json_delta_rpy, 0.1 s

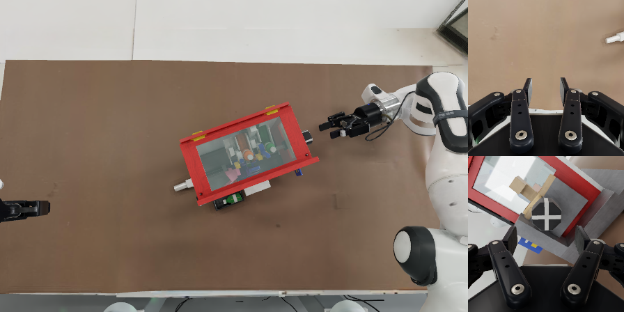R 641 -284 115, -34 94 -5, 53 15 -83, 69. L 420 419 344, 0 1 -100, 7 -100 -1, 40. Camera 451 20 890, 14 -2 -99, 0 -100 2

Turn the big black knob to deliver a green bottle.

{"right": {"grip": 0.78}}
